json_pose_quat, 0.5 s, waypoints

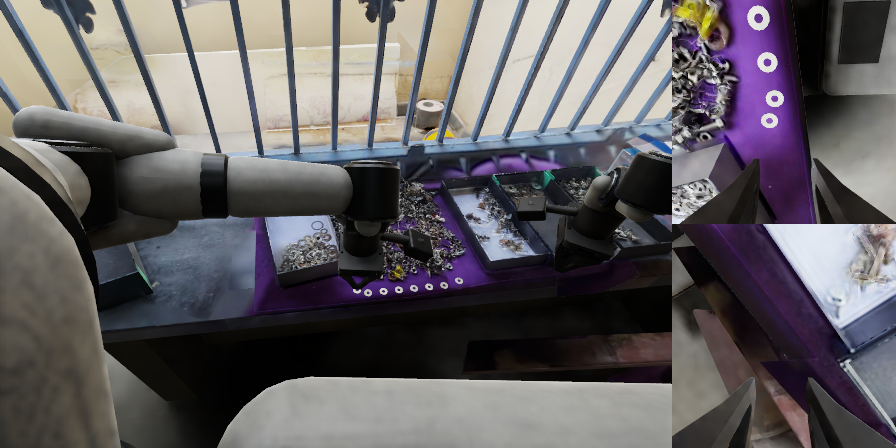R 434 -343 74, 1 0 -100, 89 -46 1, 32. L 397 26 67, 0 0 -100, -100 3 0, 32. Base. Camera 62 61 549, 69 1 -72, 2 -100 1
{"right": {"position": [0.434, -0.343, 0.074], "rotation": [0.004, 0.854, 0.520, 0.003], "gripper": 0.032}, "left": {"position": [0.397, 0.026, 0.067], "rotation": [0.001, -0.698, 0.716, 0.001], "gripper": 0.032}, "base": [0.000, 0.000, 0.000]}

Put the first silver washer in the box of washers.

{"right": {"rotation": [0.005, 0.854, 0.520, 0.004]}, "base": [0.025, -0.002, -0.011]}
